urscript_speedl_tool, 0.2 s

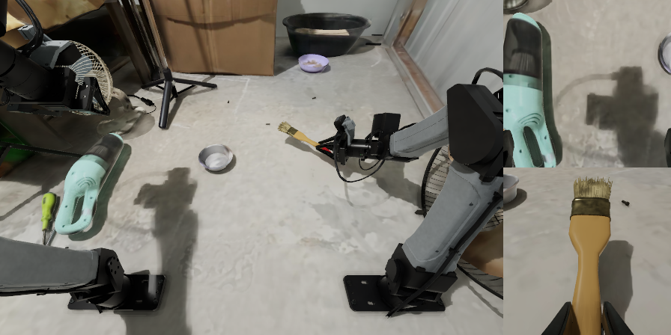R 227 483 495, -80 36 49, 53 4 84, 21. L -358 245 363, -1 88 47, 100 1 -1, 98. Camera 545, -1 77 64, 100 1 0

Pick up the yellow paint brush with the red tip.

speedl(in_tool([0.080, -0.034, 0.040, -0.26, 0.24, 0.06]), a=5) # right
rq_move(205) # right
speedl(in_tool([0.000, 0.000, 0.000, 0.00, 0.00, 0.00]), a=5) # left
rq_move(0) # left
